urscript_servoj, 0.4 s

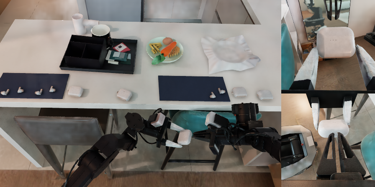R joints 4 111 -70 23 50 -55, 357 -178 68, 24 78 -58, 96 -29 0, 8. L joints -36 167 -106 -79 -69 -20, 371 -133 20, -28 -96 8, -96 28 -2, 59. Camera 5 15 751, 61 2 -79, 6 -100 2
servoj([0.0732, 1.9375, -1.2154, 0.3976, 0.8675, -0.9646]) # right
rq_move(236) # right
servoj([-0.6252, 2.9221, -1.8539, -1.3869, -1.1962, -0.3453]) # left
rq_move(105) # left

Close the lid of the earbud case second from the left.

servoj([-0.5397, 2.6379, -1.4185, -1.2220, -1.0912, -0.0624]) # left
rq_move(207) # left
